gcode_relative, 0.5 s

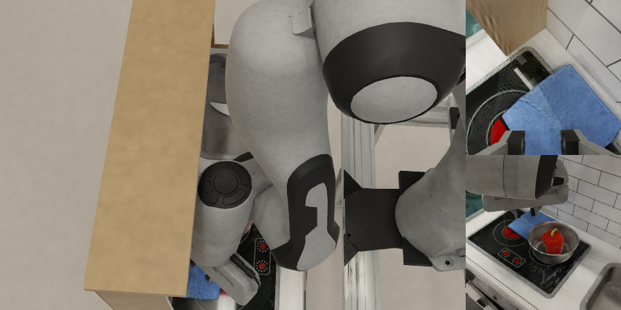R 401 112 57, 14 16 -98, 77 -63 1, 28. Camera 333 351 1033, 3 -42 -91, -100 -7 0

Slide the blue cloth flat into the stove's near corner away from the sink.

G91 G1 X0.0 Y0.0 Z-12.8 A0.0 B0.0 C0.0 S27.8
